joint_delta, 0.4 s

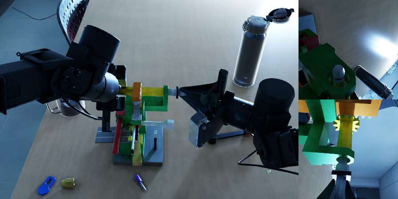R joints 8 113 57 57 -51 -89, 467 -96 167, 49 87 -1, 1 0 100, 10. L joints -34 110 94 -26 -10 -111, 465 41 169, 69 -25 -68, 70 0 71, 19. Camera -58 -41 600, 75 3 -65, 5 -100 0

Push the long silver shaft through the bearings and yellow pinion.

R504505503507501503490 L500500500500500500481
